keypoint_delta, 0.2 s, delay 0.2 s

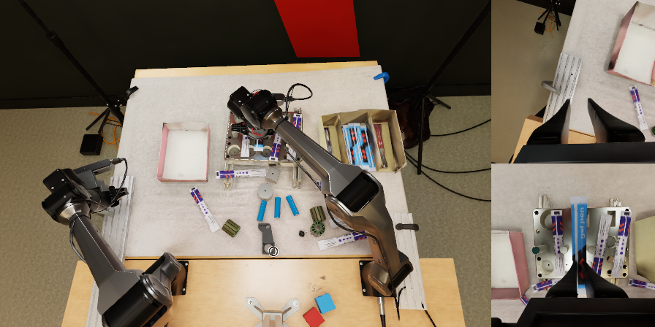R -26 818 430, 3 97 26, 100 -1 -8, 8. L -446 803 236, -9 95 30, 95 -1 31, 28. Camera 955, -8 92 38, 100 8 0

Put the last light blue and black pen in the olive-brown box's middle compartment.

R502493499509500498492500499 L500500500505500501496500498
